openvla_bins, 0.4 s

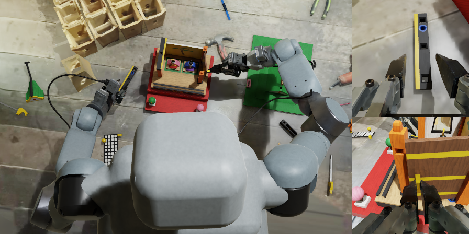R 130 -177 1447, -87 16 46, -10 -98 17, 6. L -218 -139 1548, 32 -52 80, 88 48 -4, 36. Camera 1544, 0 -17 -99

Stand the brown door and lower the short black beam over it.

128 128 128 128 128 128 0 131 124 135 128 126 128 94
